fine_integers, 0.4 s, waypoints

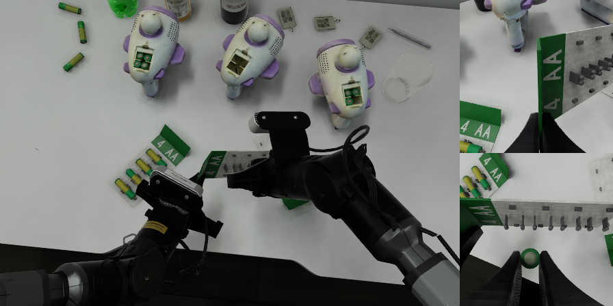R 248 -53 181, 16 41 -90, 26 -89 -36, 12. L 236 40 136, 75 -26 -60, -37 -93 -6, 1. Camera 101 -30 863, 25 3 -97, 12 -99 0
24840,-5306,18138,-27040,-3108,-2962,1241,23551,3998,13629,26553,-5492,13360,106

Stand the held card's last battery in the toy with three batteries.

34677,-16673,21728,-28596,-3725,-7739,0,24124,15222,12987,26674,-2795,10088,0
